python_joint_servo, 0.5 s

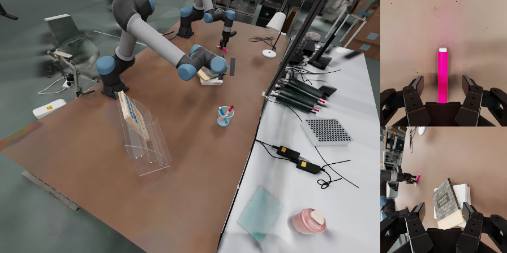R joints -181 -61 82 -100 -36 -29, 645 -207 236, -11 81 -57, 32 -51 -80, 59. L joints -205 -76 129 -143 -90 -14, 453 472 29, 0 0 -100, -18 -98 0, 60. Camera 861 -1165 856, -23 57 -79, 89 45 7
right.servo_j([-3.153, -1.060, 1.438, -1.746, -0.622, -0.497])
right.gripper.move(0.059)
left.servo_j([-3.578, -1.333, 2.255, -2.497, -1.571, -0.249])
left.gripper.move(0.060)

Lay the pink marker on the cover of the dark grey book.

left.servo_j([-3.579, -1.321, 2.256, -2.507, -1.571, -0.245])
